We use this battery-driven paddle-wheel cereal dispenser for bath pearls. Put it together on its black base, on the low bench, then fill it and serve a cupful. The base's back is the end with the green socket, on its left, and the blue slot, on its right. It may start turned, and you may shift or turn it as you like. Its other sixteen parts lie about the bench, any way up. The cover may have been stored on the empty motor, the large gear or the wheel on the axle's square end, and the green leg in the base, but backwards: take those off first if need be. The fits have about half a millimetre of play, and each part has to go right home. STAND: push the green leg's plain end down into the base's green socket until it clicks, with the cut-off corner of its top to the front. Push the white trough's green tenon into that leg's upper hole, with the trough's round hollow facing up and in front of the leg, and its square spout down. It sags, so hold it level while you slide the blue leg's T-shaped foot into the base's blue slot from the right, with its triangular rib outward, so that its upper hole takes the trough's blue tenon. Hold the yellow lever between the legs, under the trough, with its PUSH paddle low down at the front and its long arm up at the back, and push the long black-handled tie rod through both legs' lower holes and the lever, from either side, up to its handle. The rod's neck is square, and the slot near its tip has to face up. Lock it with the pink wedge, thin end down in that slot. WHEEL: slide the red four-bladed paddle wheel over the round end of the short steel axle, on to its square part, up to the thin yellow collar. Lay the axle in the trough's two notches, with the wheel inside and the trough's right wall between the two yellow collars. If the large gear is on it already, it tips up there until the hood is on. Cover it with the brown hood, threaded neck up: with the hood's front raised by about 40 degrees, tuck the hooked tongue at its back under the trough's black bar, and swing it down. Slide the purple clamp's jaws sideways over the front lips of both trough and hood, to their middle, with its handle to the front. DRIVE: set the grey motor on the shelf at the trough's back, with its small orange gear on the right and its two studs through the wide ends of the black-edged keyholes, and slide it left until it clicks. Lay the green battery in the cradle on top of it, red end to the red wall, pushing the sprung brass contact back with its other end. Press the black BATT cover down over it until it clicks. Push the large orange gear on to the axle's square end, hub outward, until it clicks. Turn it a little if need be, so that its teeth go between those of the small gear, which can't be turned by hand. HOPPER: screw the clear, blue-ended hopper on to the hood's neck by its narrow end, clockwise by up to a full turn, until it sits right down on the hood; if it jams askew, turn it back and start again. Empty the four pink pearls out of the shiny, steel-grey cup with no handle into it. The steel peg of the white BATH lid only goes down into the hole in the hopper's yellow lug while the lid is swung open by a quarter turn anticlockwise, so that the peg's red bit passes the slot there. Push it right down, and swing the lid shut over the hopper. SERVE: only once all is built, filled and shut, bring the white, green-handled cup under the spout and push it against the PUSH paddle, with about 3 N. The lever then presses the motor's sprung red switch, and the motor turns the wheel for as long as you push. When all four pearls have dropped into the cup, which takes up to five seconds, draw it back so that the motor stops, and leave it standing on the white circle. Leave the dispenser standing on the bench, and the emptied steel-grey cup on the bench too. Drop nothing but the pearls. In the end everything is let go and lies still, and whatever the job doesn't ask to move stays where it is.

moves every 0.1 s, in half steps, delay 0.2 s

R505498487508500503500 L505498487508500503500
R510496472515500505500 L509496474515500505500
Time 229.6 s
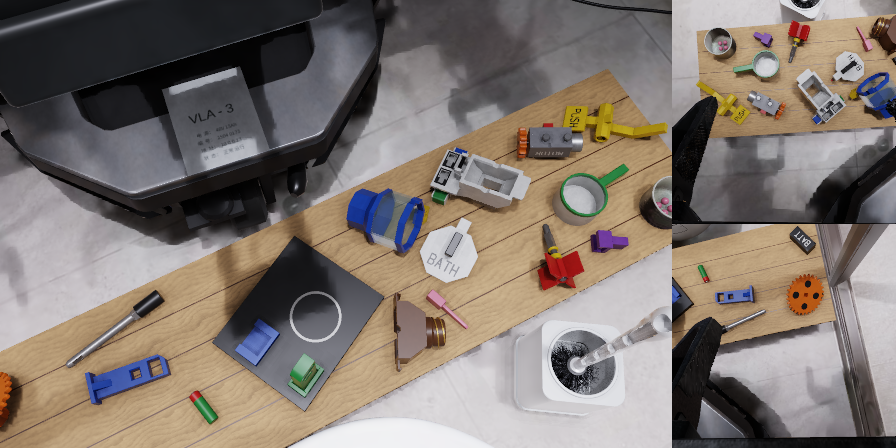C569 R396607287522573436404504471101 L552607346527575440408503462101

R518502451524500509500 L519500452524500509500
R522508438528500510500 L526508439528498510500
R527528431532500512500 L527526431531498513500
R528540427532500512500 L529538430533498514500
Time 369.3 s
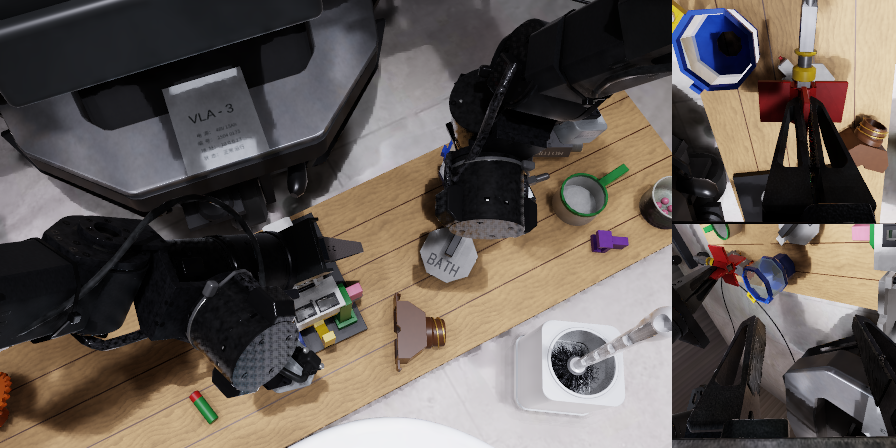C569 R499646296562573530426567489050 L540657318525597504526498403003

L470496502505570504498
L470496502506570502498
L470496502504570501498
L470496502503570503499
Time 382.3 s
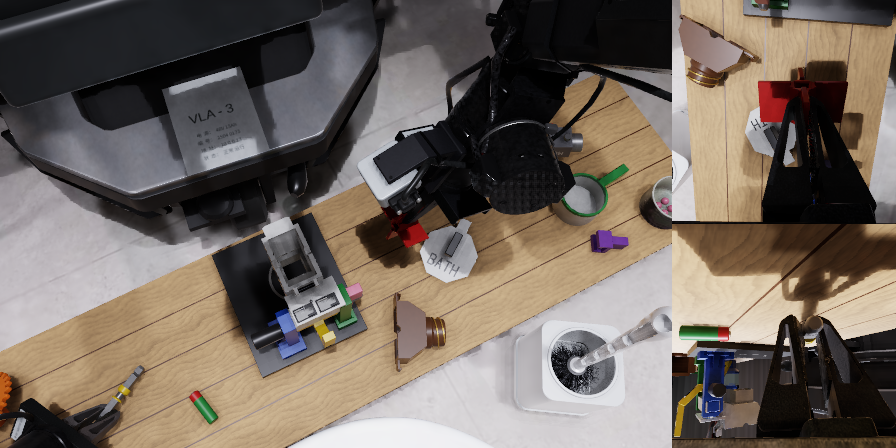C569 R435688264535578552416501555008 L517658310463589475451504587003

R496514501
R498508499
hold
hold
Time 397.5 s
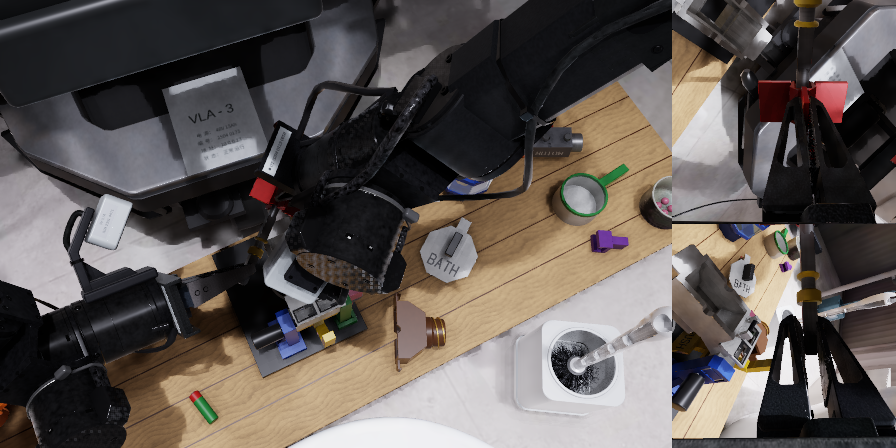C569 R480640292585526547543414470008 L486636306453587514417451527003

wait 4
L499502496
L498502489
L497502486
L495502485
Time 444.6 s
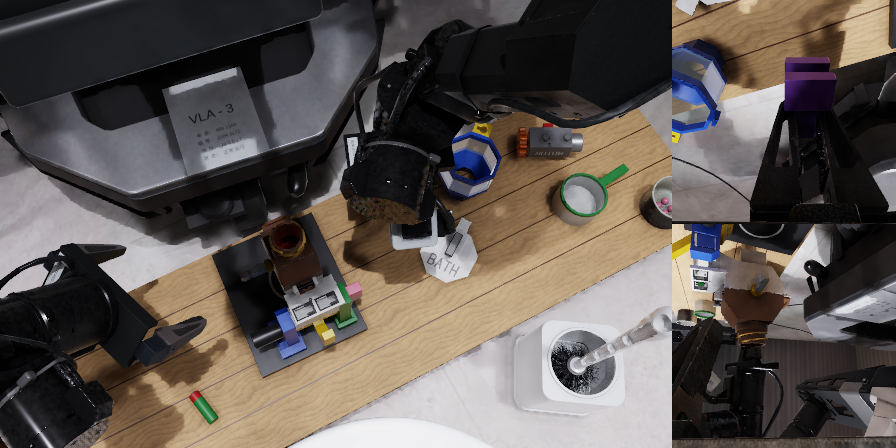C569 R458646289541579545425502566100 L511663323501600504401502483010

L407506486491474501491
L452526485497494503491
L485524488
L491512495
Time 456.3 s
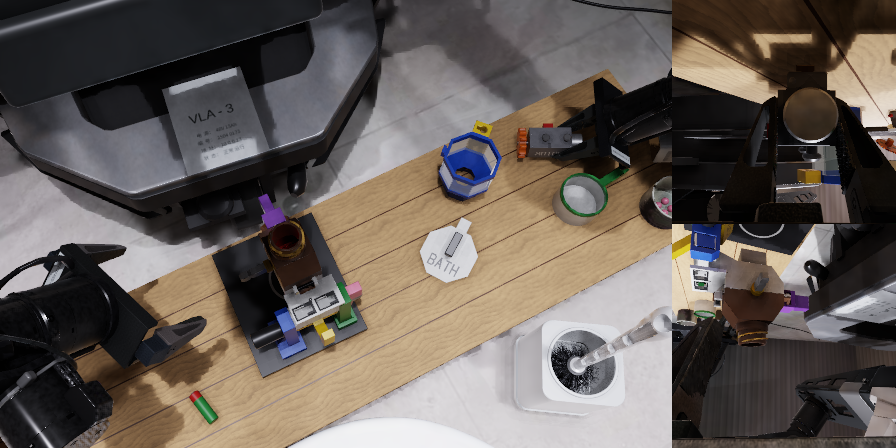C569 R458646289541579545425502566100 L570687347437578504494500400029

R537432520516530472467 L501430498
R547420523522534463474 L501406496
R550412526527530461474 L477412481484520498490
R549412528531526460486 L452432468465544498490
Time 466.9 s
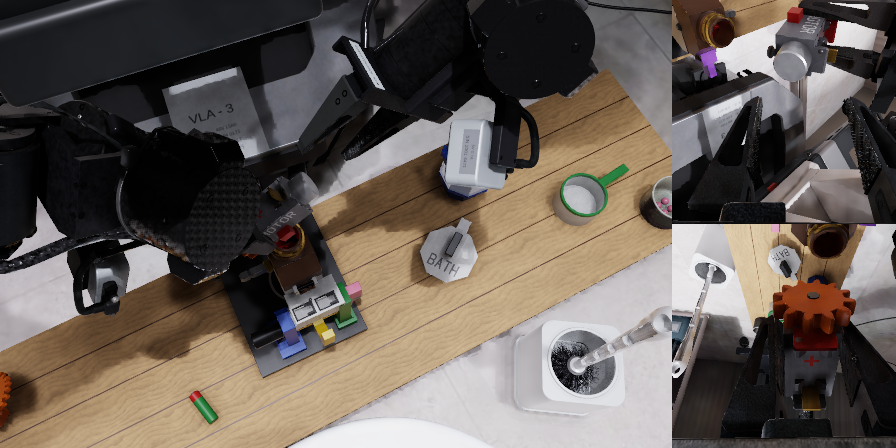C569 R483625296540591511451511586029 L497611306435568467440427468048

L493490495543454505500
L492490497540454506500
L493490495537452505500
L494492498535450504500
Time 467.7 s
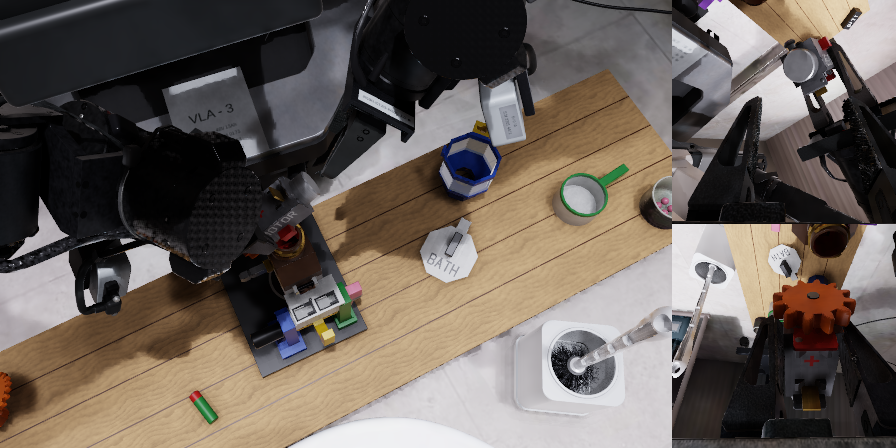C569 R483625296541591511451511586029 L498609305454584470496464407048

L492492497522444504500
L492492499516456504500
L490494498512470502500
L492496499506486500500
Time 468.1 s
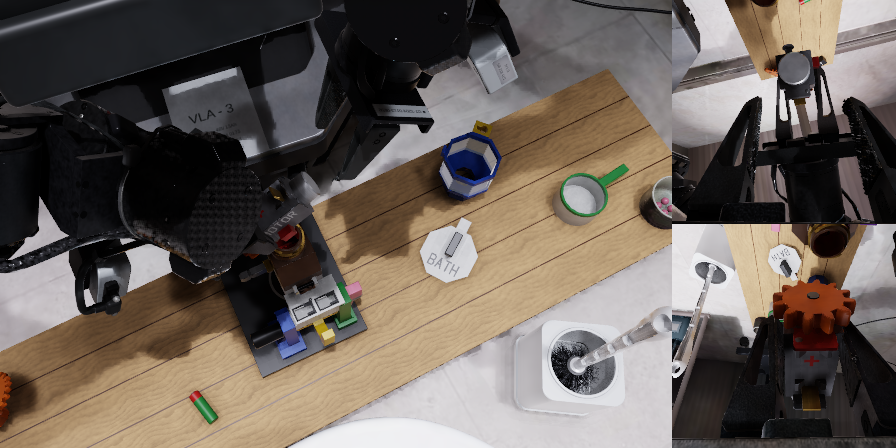C569 R483625296541591511451511586029 L498608305465589469536482408048

L492498499
L494498500
L496498501
L495498502
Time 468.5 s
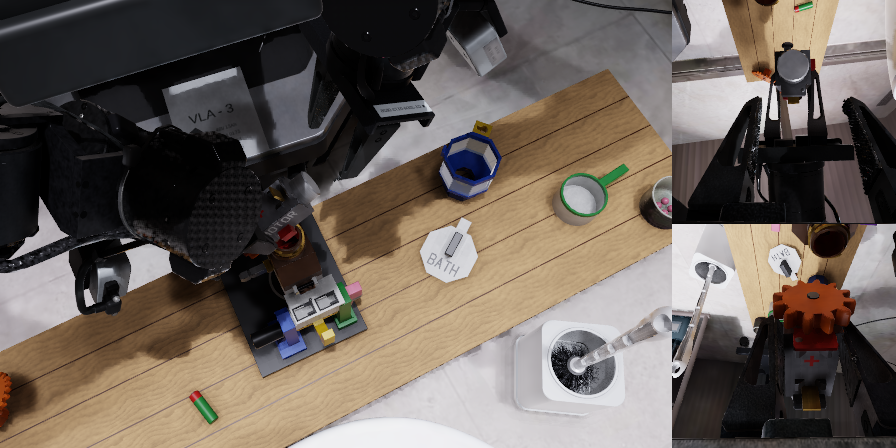C569 R483625296541591511451511586029 L497608305468590470545486412048

L496498501
L496500501
hold
hold
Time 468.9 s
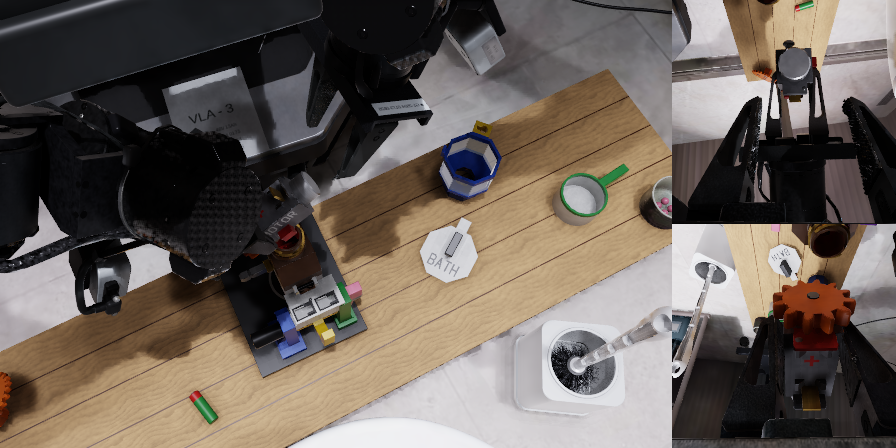C569 R483625296541591511451511586029 L497608305468590470545486412048

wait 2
L493520495504496501495
L488536491505496504495
L490544492506496502500
L499530497504496499500
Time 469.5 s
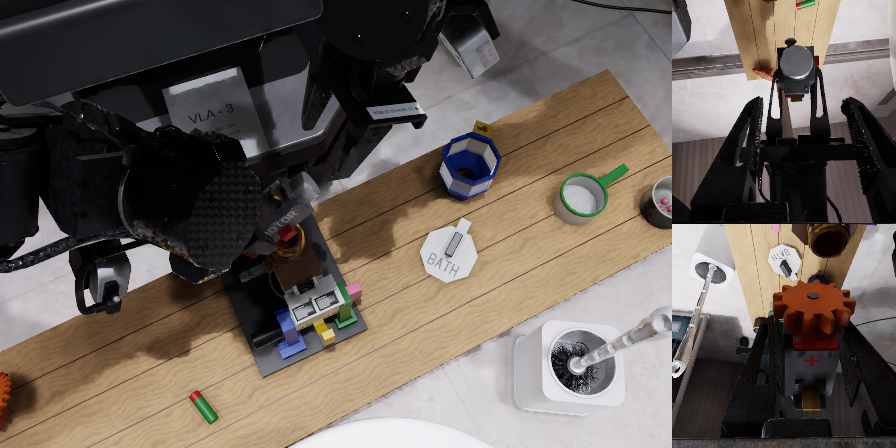C569 R483625296541591511451511586029 L496609304467589470546487412045

L499524497
L498522495
L498524495
L499522497
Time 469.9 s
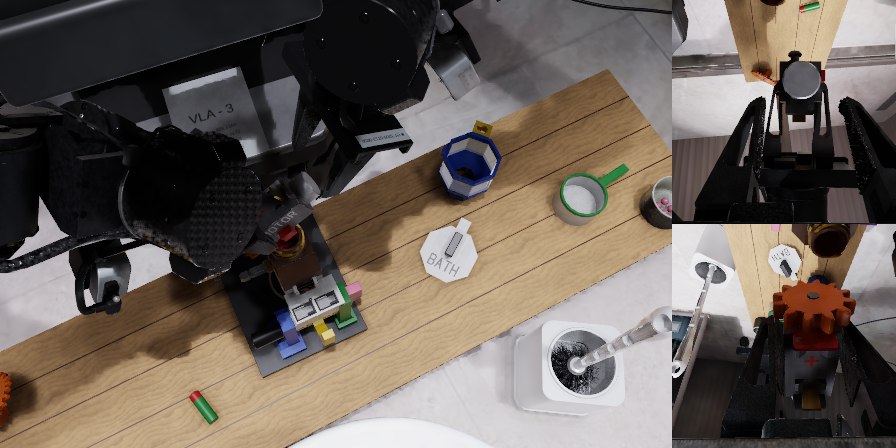C569 R483625296541591511451511586029 L494614303466590471548490413044

L501518498
L501518498
L501518496
L501518498
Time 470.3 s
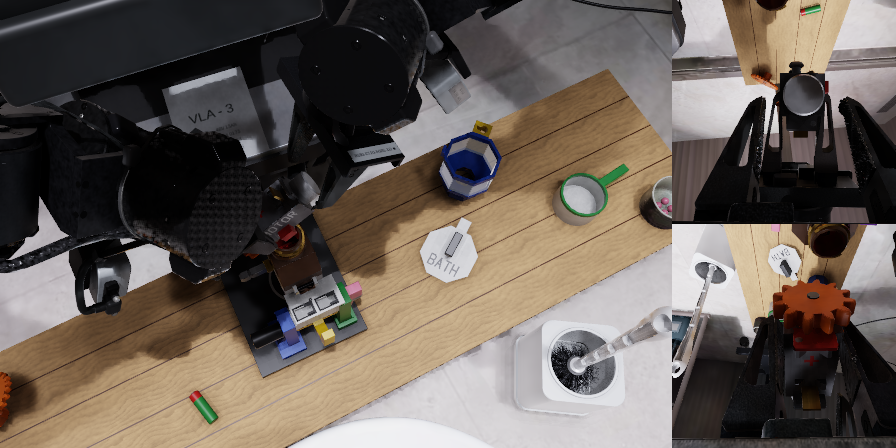C569 R483625296541591511451511586029 L493617302467590471548490413044

L503512499501498498460
L504506501501498498460
L504504501501498498471
L502504501501500498478
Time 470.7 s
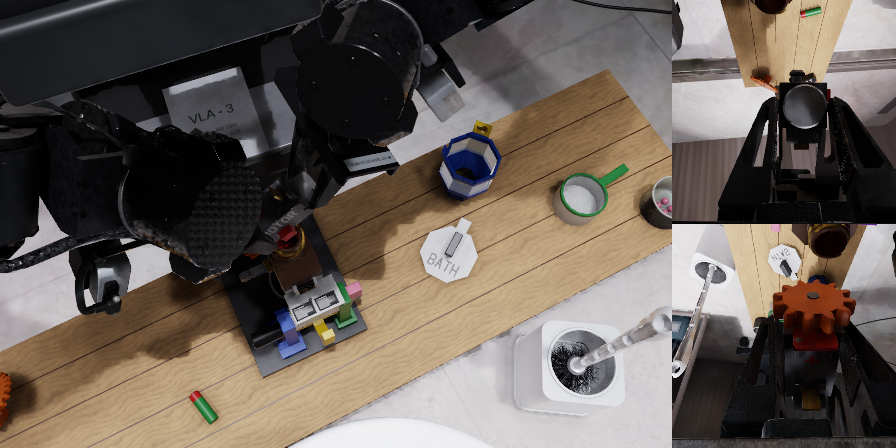C569 R483625296541591511451511586029 L492619302467590471548490413027

L504504501501500498478
L504504501501500498478
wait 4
R500498500500500500518
R500498500500500500518
R500498500501500498515
L496494499
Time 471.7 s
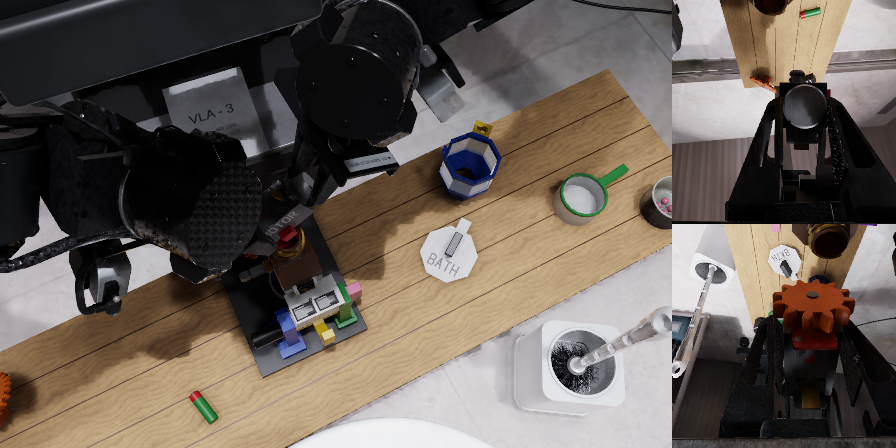C569 R484625296541591511451512586037 L493620302468590471548489413024

R497504501 L497494497
R497504501 L496496499
R497502503 L498496499
R486480497 L498496499
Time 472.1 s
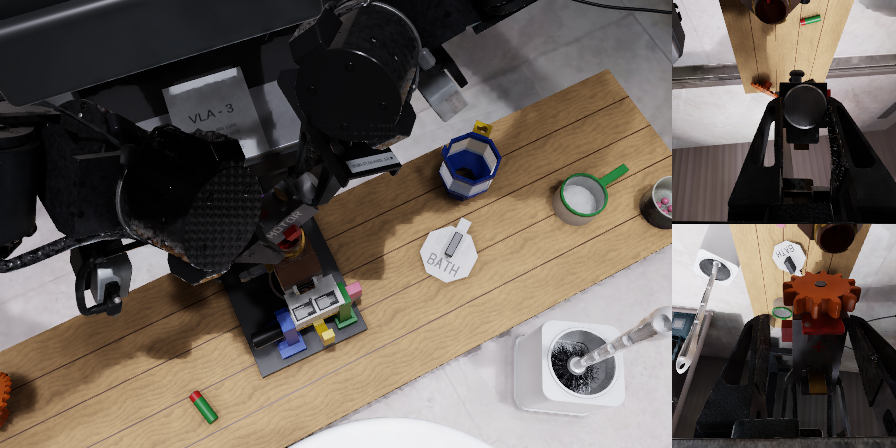C569 R484624295542590510452512587045 L493621302469591472547489413024

R477458492
R468446476
R463450466
R475472474
R492488487
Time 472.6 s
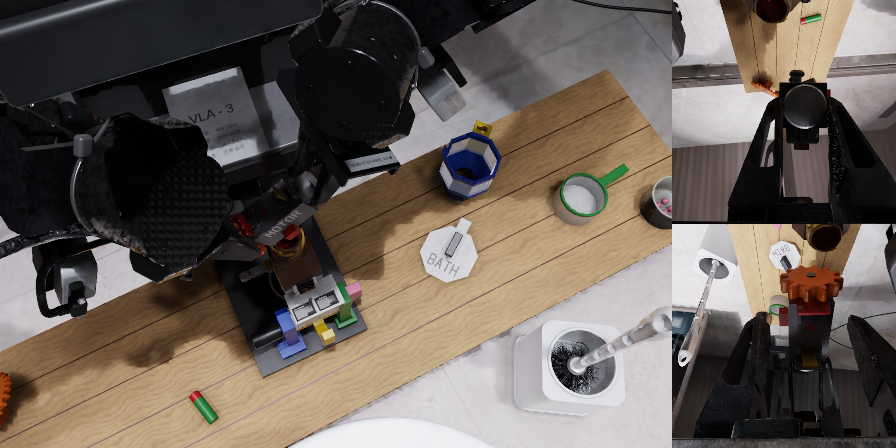C569 R479618294541590512451511586045 L493620302469591472547489413024

hold
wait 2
R499528496499500502505 L503526491503502510490
R499556491499500502505 L509552482504504518490
R494588487503502499510 L528590470502502524490
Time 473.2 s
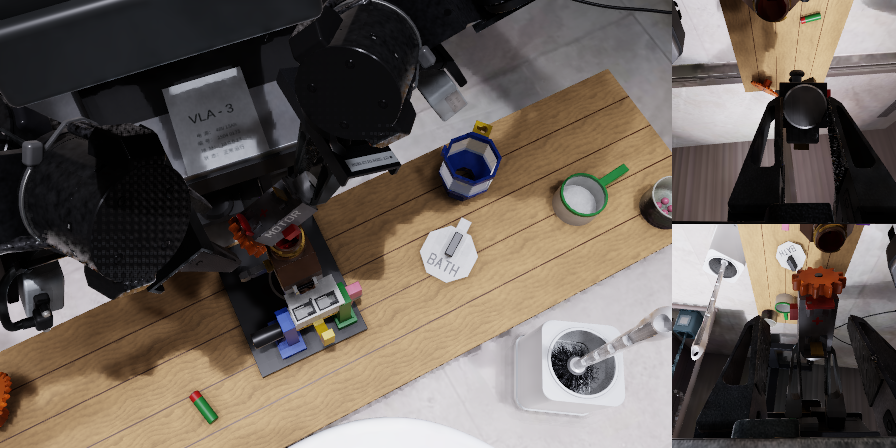C569 R477615291542590511452512587046 L492620302466590472547491412024

R486606484506500496508 L532616471500506530490
R484614479503504497512 L539628469494504530490
R487614478503508499508 L539628469487502529490
R487616483501506498507 L532614475486502522490
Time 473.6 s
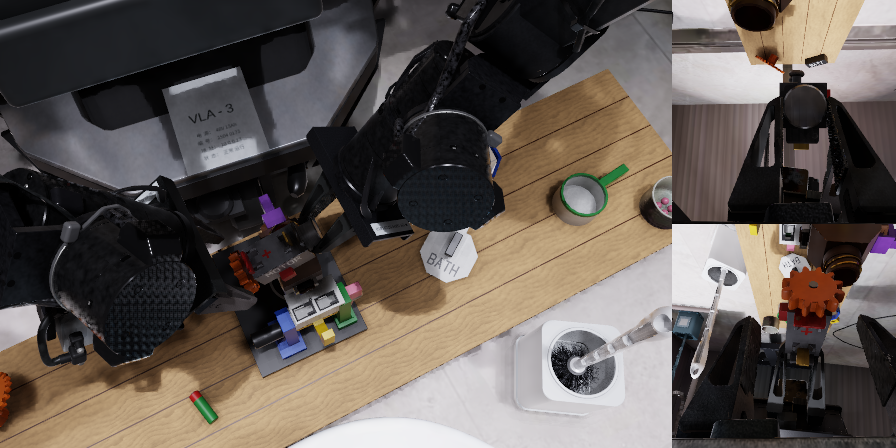C569 R478631287546588512453513587057 L494634295444578472543498410024

R485616484499502497500 L528602482486500514490
R486616484497502497500 L515570495493500508490
R490614481495504496500 L511548500
R493594491 L506528502
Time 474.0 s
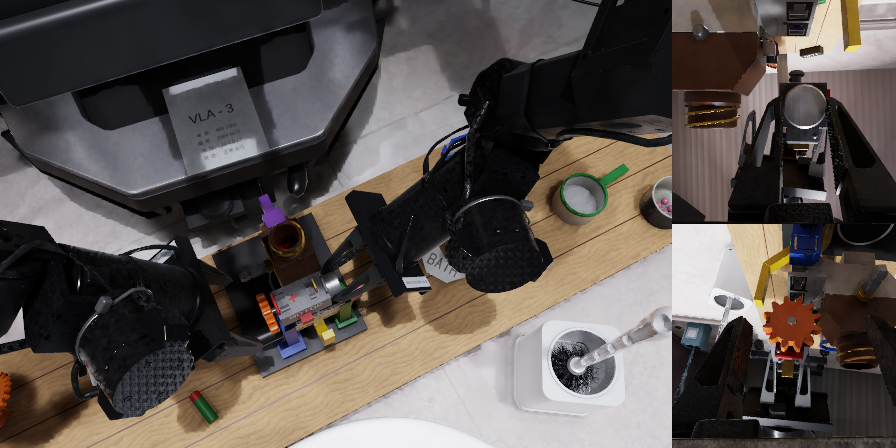C569 R477652283550586510456515588065 L498653290432565466542496409023

R494572500 L504520501
R497536501 L506516502
R504510495 L505514504
R505498493 L506510502
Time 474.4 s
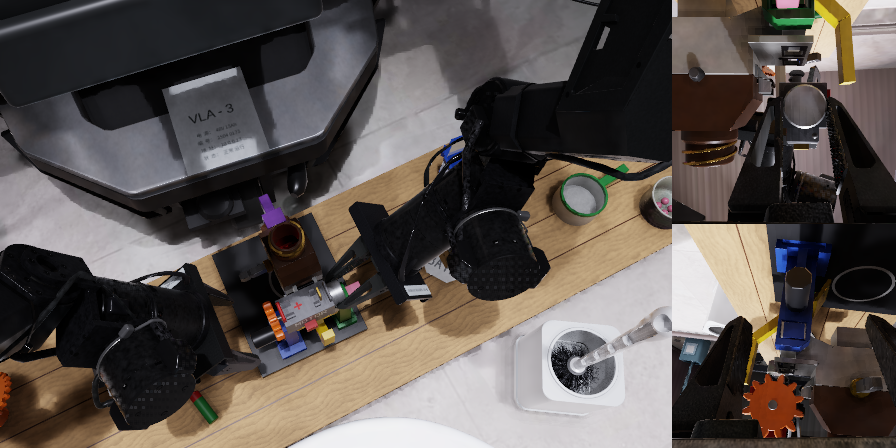C569 R474669283550586509456515589066 L498658290432564465542495409023

R504498495 L505508504
R503498497 L503506503
L503506503
L503506503
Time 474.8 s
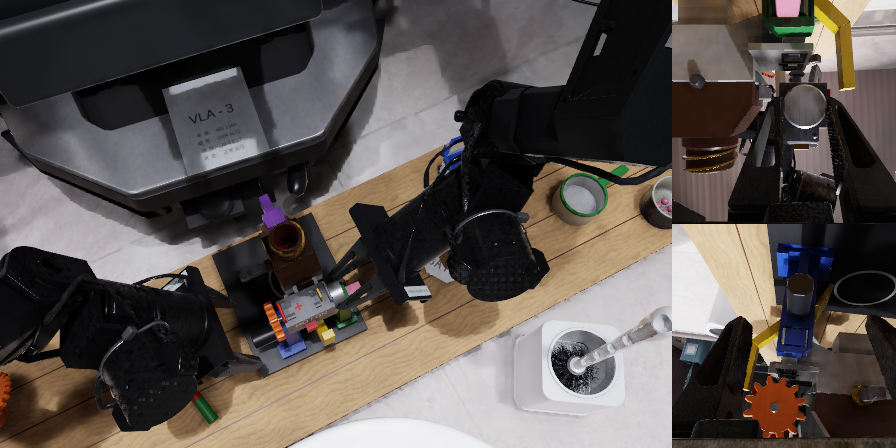C569 R475670283550586509457516589066 L498658290432564465542495409023

L503506503
L504504501
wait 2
R510514502501500498472
R516526504501500498472
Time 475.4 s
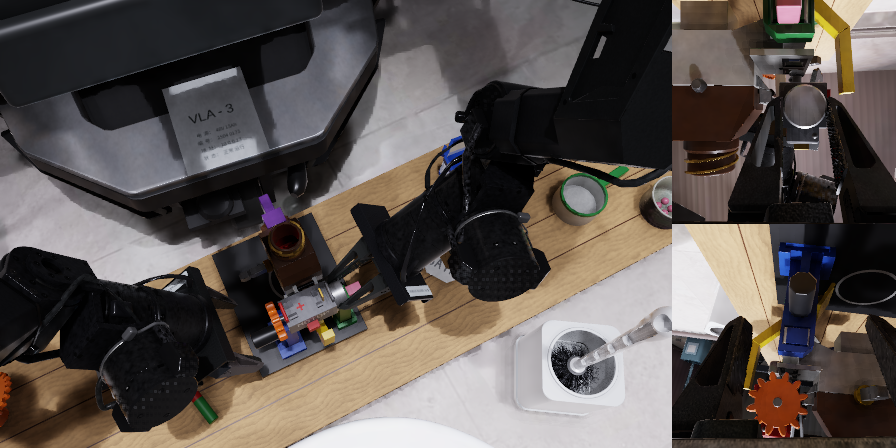C569 R475669282550586509457516589066 L499659290432565465542496409023

R517532506500500500483
R508522507
R509518505499500502493
R507518505499500502493
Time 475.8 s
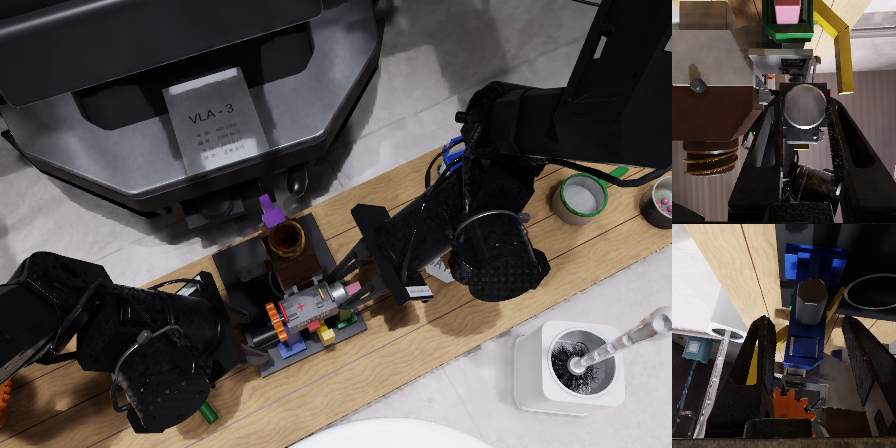C569 R478673282552585508457517589039 L499659290432565465542496409023

R508516503
R504514506
R505512504
R504514506
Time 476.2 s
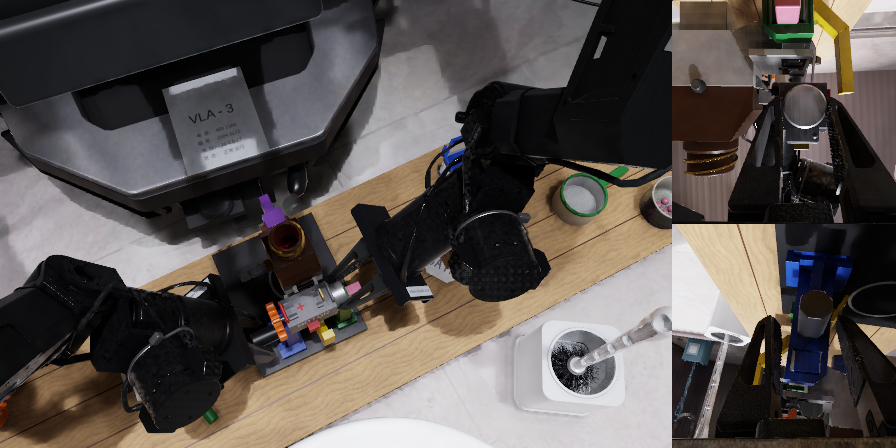C569 R480675282552585508458518589032 L499659290432565465542496409023

R505516508
R504514508
R502508505502498501468
R501504504502500501468
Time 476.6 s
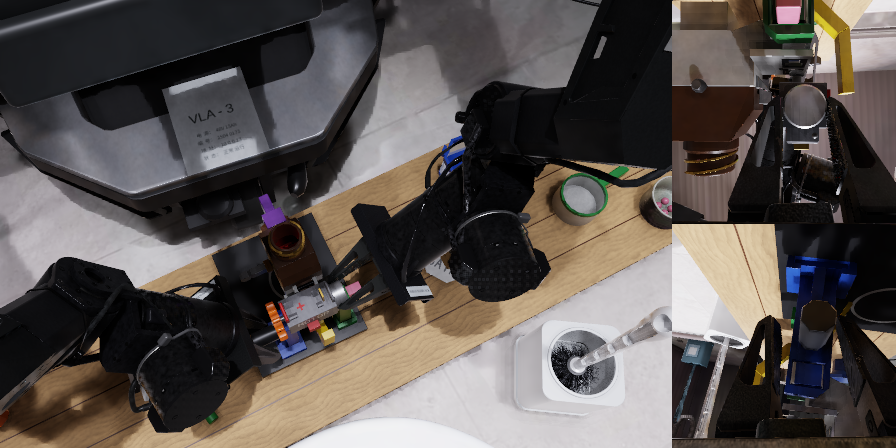C569 R481677282552585508458518589032 L499659290432565465542496409024

R499502502500500500481
R500502500500500500483
R500502500500500500483
R501502503500500500483
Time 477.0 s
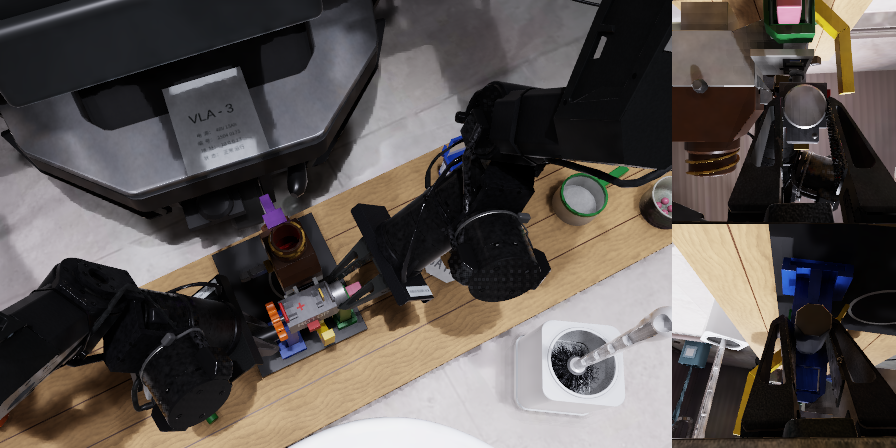C569 R481678283551585508457517589017 L499659290432565465542496409024

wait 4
L500502500
L500504500
L500506500
L500506500
L500504500
L501504498
L501506498
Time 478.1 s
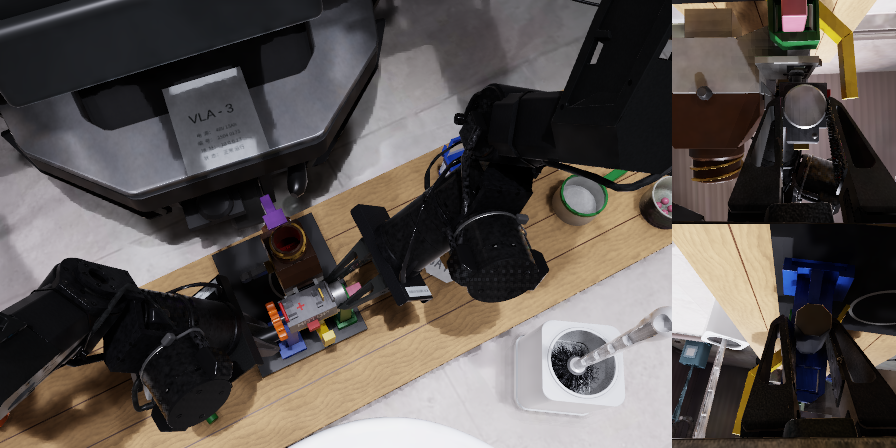C569 R481678283552585508457517589017 L499660290432565466542496409024

L500508500
L500508500
L500506500
L500506500
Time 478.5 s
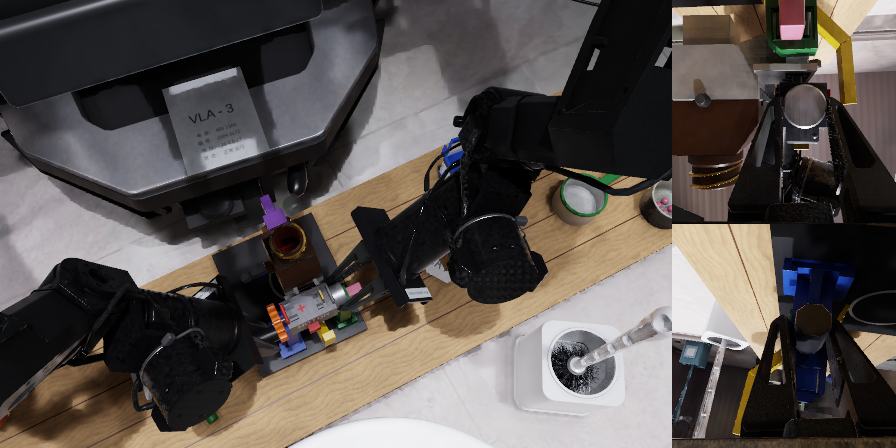C569 R481678283552585508457517589017 L499661290432565465542496409024

L500506500
L500506500
L502504501
hold
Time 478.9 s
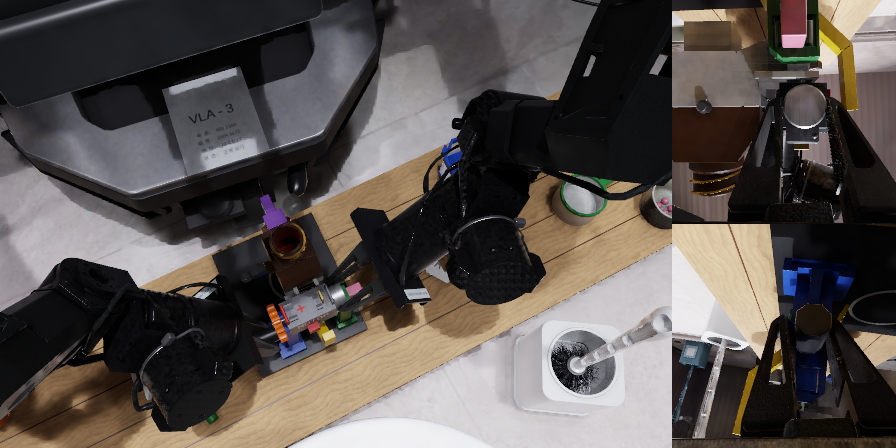C569 R481678283552585508457517589017 L499662290432564465542496409024

L502504501
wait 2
L506502502
L509500505
L509500503
L508500501
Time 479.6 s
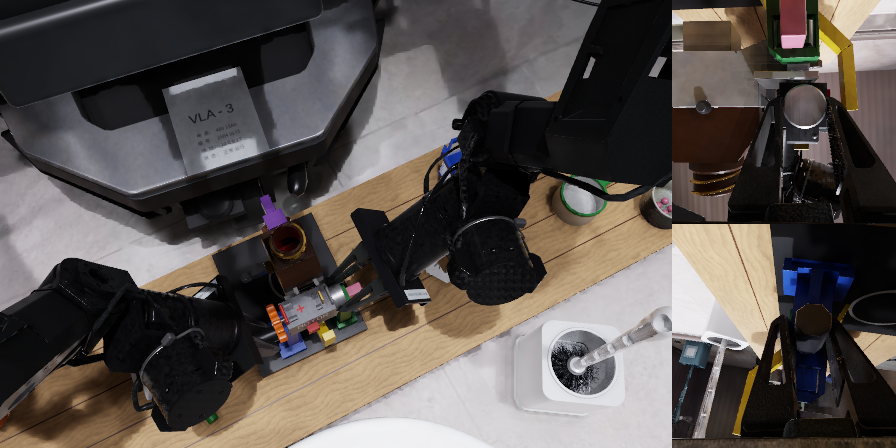C569 R481678283552585508457517589017 L499662290431564465542496409024

L507500498
L506500496
L509500499
L512500502
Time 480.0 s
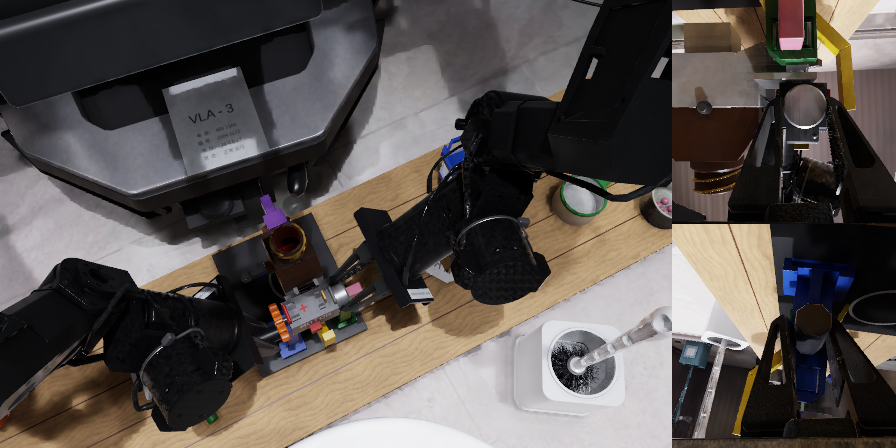C569 R481678283552585508457517589017 L499662290431564465542496409024

L515500505
L515500505
L516500508
L518500509
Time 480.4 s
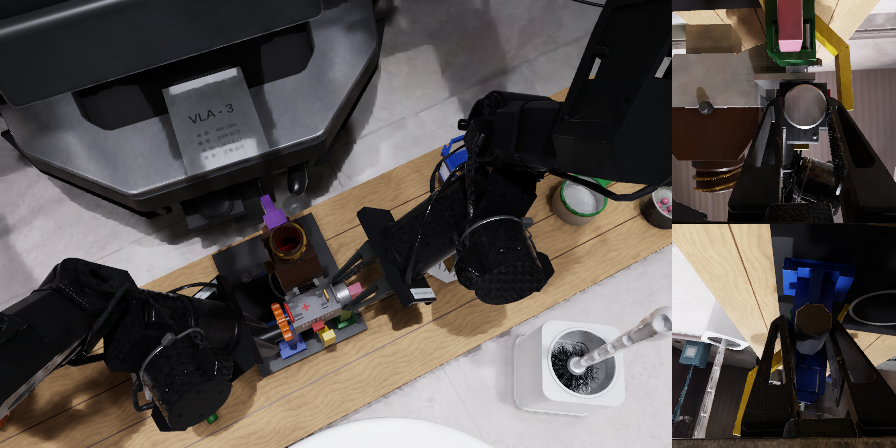C569 R481678283552585508457517589017 L500662291431563465541496409024

L517500506
L511500504
L510500502
L510500502
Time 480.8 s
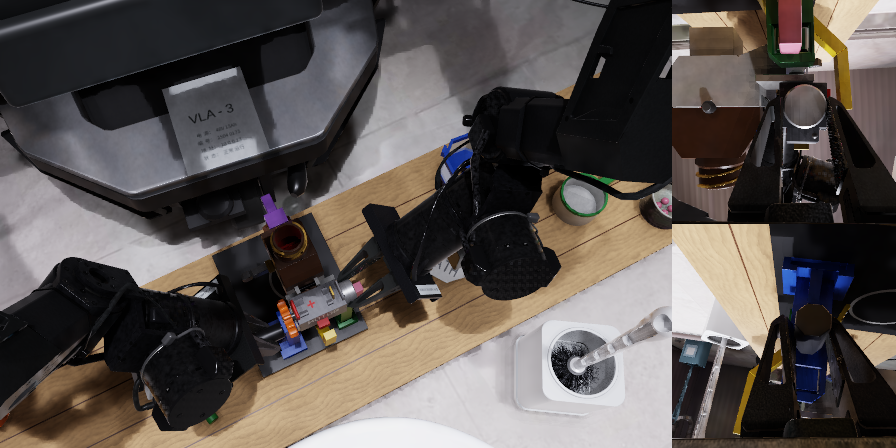C569 R481678283552585508457517589017 L501662291431563465541495409024

L510500502
L510500502
L509500503
L508500503
L504500501
L504500499
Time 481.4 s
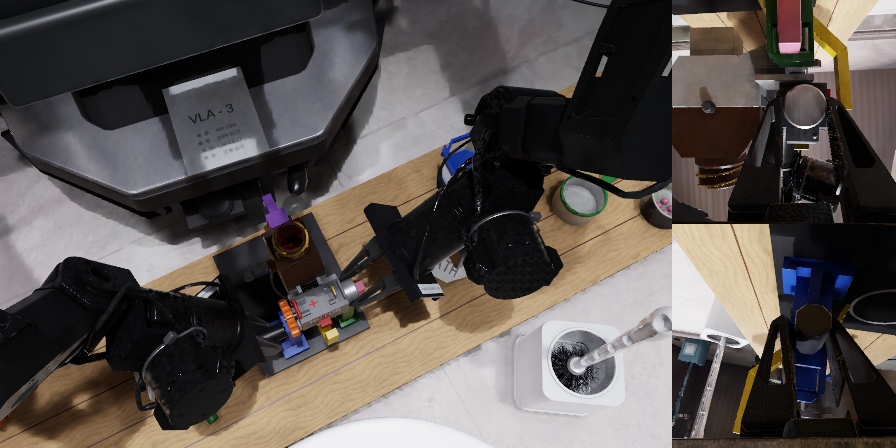C569 R482678283552585508457518588017 L502662291431564465542495409024

L504500499
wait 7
R503498499500500500514 L503500499
R507498498500500500514 L503502499
R495484496500500500516 L503502499501500498515
R487470489498500499507 L501500498501500498515
R479454488496500499535 L506494502500500500513
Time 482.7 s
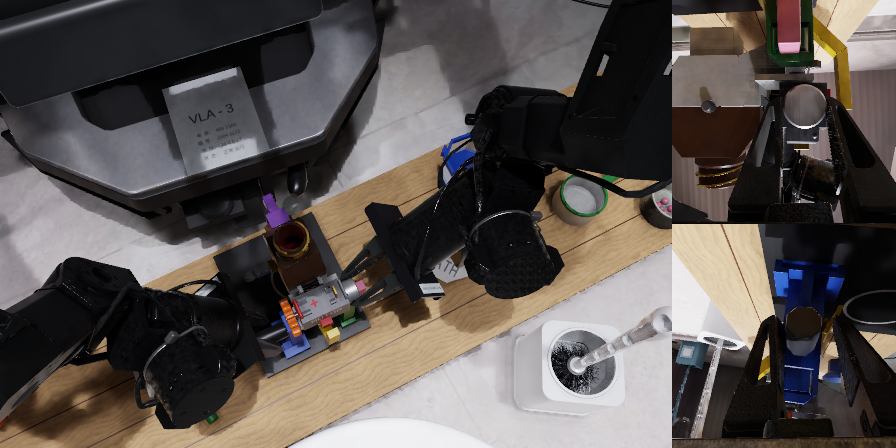C569 R481678284551585510456516589030 L502662292431564465542496409024

R476450489497500497532 L498484506
R479454494499500497519 L501486509
R488470493 L499490504
R497484497 L502486505
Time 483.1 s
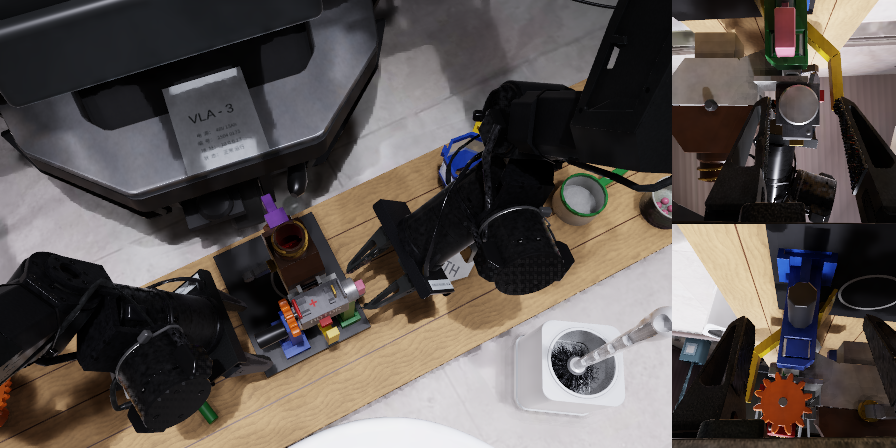C569 R477671282551586509457516589064 L505661292433565465542496410038

R501494498 L504482506
L508482507
R503496499 L504486508
R503496499 L502488507
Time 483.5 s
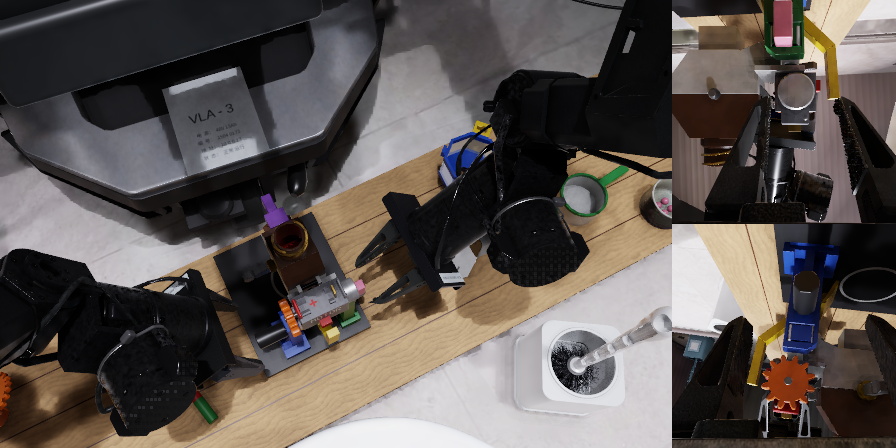C569 R476668281551585508457517589065 L507659293433565465543495410038

R503496499 L502488507
R503498499 L502488507
L502490505
L497492503
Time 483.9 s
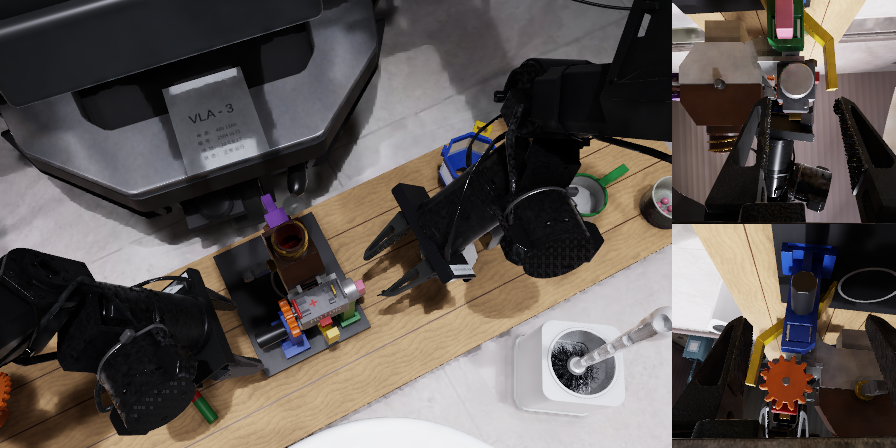C569 R475669282551585509457517589065 L509657295433565465543495410038

L494496500
L491498501
L491498501
L492498499
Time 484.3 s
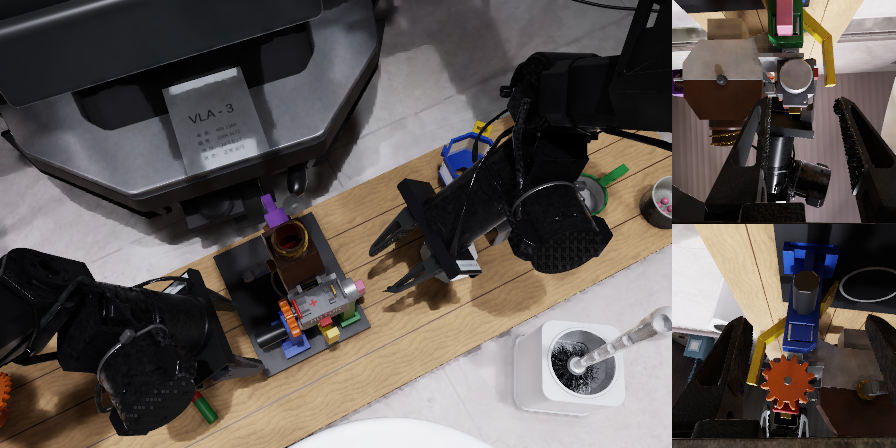C569 R476668282552585508457517589065 L510656295433565465542495410038

L492498499
L492498499
L494500500
L494498500
L496498499
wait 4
R496502492489488502500
R492506487479474505500
R485512484469462510500
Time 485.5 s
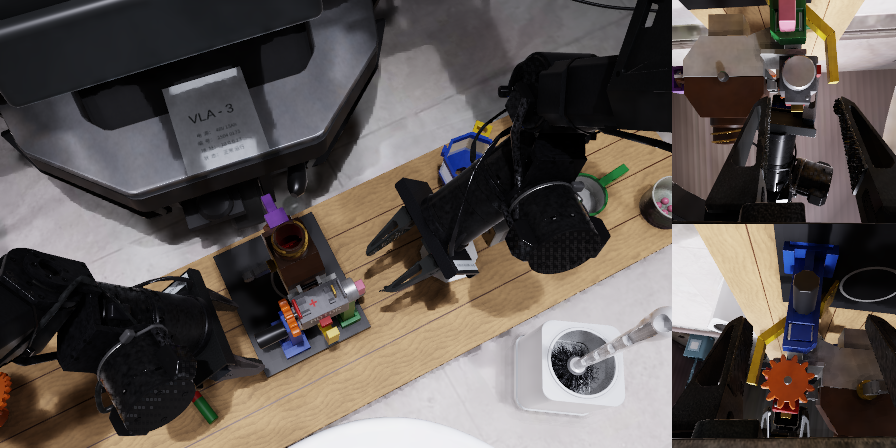C569 R476668281551585508456518588065 L509656295432565465542495409038

R481516482464454512500
R481516481464450512500
R480516478464450512500
R481516476466448513500
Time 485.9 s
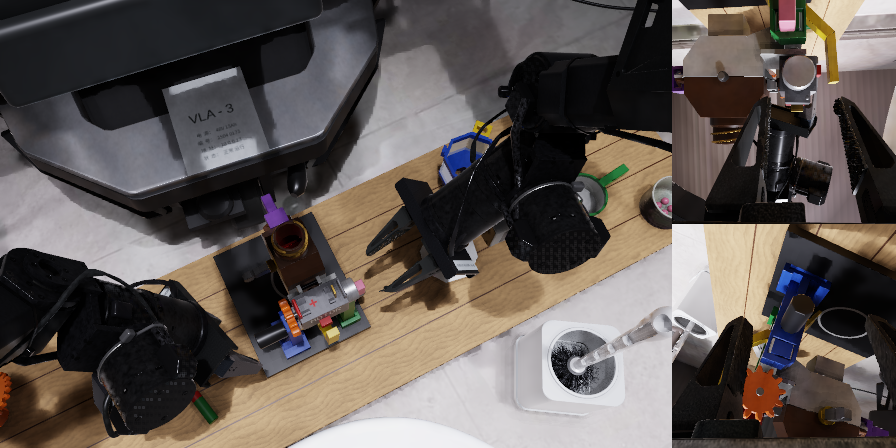C569 R472670279545589503431532564065 L509656295432565465542495409038

R480516478467448516500
R481516476469448516500
R480516478470448517500
R478516477472448520505
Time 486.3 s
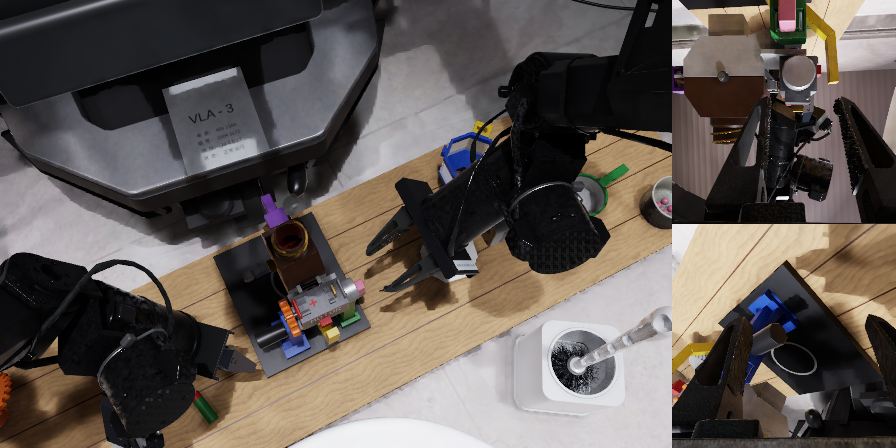C569 R468673276536593496410536523065 L509656295432565465542495409038

R480514478472446520505
R480514478474446520500
R480516478475446523500
R481516476477446523500
